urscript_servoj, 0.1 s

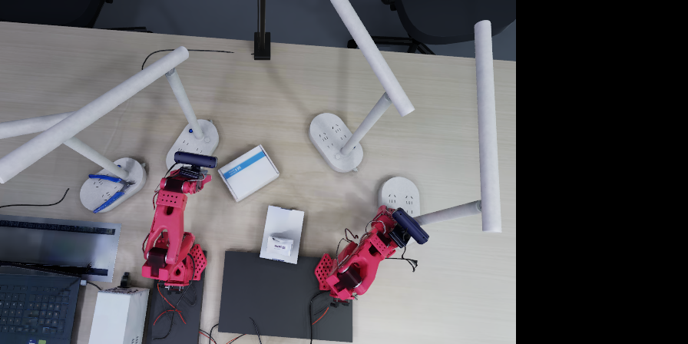R joints 46 -45 83 10 96, 131 -322 45, 46 -50 -74, -69 -72 6, 36. L joints 5 -32 36 64 -88, 187 168 104, 38 -2 -93, 9 100 2, 39. Camera -1 1 885, 26 2 -97, 7 -100 -1
servoj([0.8095, -0.7917, 1.4404, 0.1758, 1.6841]) # right
rq_move(175) # right
servoj([0.0927, -0.5629, 0.6219, 1.1238, -1.5308]) # left
rq_move(168) # left

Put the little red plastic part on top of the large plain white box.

servoj([0.7893, -0.8021, 1.4617, 0.1864, 1.6831]) # right
rq_move(202) # right
rq_move(167) # left
